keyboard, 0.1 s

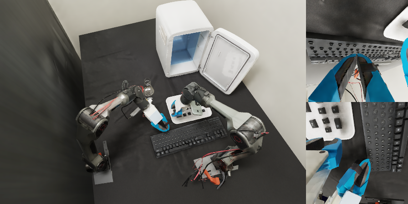R 109 884 421, -9 99 10, 8 11 -99, 29. L 61 891 313, 52 77 -37, 74 -20 64, 0. Camera 955, -1 88 48, 100 2 0

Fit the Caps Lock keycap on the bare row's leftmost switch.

R> s1 q1
